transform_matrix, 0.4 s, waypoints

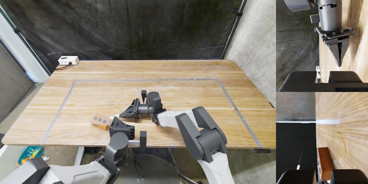R 437 126 49, 15 98 -17, 0 -17 -99, 2. L 379 144 113, 98 -3 -19, -19 1 -98, 0. Camera 64 27 627, 69 2 -73, 1 -100 -2
right matrix: 0.989 -0.004 0.145 0.437 -0.144 -0.168 0.975 0.126 0.020 -0.986 -0.167 0.049; gripper: 0.002
left matrix: -0.031 -0.192 0.981 0.379 -0.999 0.012 -0.030 0.144 -0.006 -0.981 -0.193 0.113; gripper: 0.000

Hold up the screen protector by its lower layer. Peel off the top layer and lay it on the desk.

right matrix: 0.949 -0.054 0.311 0.455 -0.315 -0.102 0.944 0.057 -0.019 -0.993 -0.114 0.075; gripper: 0.000
left matrix: -0.107 -0.239 0.965 0.359 -0.994 0.038 -0.100 0.117 -0.013 -0.970 -0.242 0.120
